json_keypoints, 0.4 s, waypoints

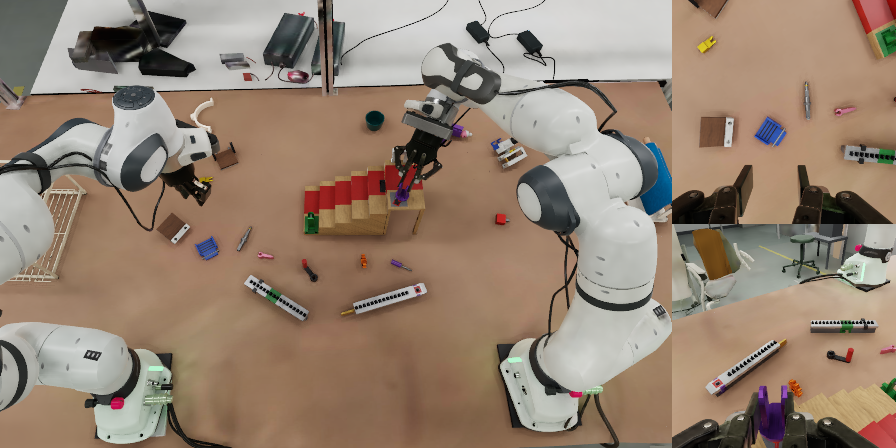R 434 -195 231, -73 43 -54, 51 86 -1, 23. L 381 334 287, 0 0 -100, -45 -89 0, 41. Camera -157 -10 1206, 44 0 -90, -2 -100 -1
{"right": {"points": [520.9, -246.0, 296.0, 422.5, -213.5, 231.6, 444.6, -176.2, 231.2]}, "left": {"points": [380.3, 333.9, 406.7, 366.9, 306.2, 286.7, 394.7, 361.0, 286.6]}}

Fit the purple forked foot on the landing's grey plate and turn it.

{"right": {"points": [527.4, -244.1, 291.8, 433.9, -200.1, 230.0, 444.0, -182.7, 230.3]}, "left": {"points": [380.5, 333.9, 406.7, 367.0, 306.0, 286.8, 394.8, 361.0, 286.7]}}
